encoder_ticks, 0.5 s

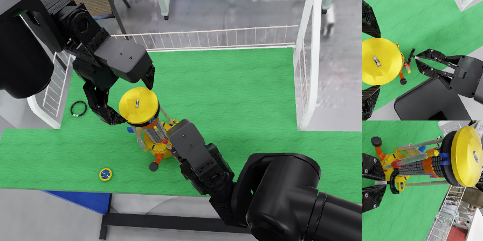R joints -49 -63 79 -134 -81 28 -37, 412 -57 141, 59 46 -66, 64 -77 4, 7. L joints -91 30 -89 -102 18 42 -80, 445 18 256, -12 -21 -97, -88 48 0, 80. Camera 160 -200 874, 38 19 -91, 10 -98 -16
1493,1328,2947,523,1125,2372,1629,7,1017,2386,1037,884,2251,2521,1138,80

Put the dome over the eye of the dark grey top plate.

1472,1343,2938,537,1079,2405,1624,0,1017,2386,1037,884,2251,2522,1138,39
